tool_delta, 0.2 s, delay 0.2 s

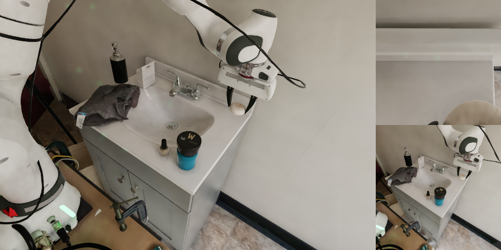R 232 477 622, 4 100 6, 83 0 -56, 64. Camera 548, 5 69 72, 100 -7 0

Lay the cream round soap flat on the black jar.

R436492470499500514459
